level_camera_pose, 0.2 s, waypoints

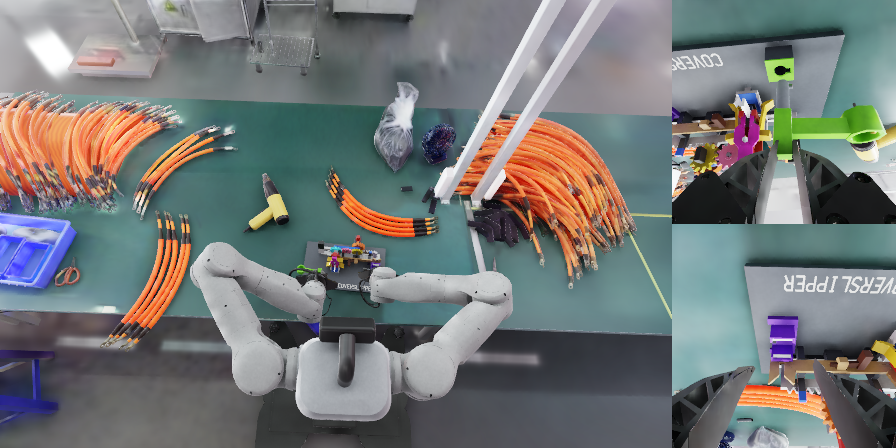R 177 1291 498, 5 86 50, -100 1 9, 58. L -44 1260 489, 7 72 69, -99 -5 16, 16. Camera 1395, 1 88 48, 100 -1 0
R544823375505586550400501509058 L489815372507572569401495516016

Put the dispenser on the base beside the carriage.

R544823375504586551400499509059 L488816371506571570400499510000
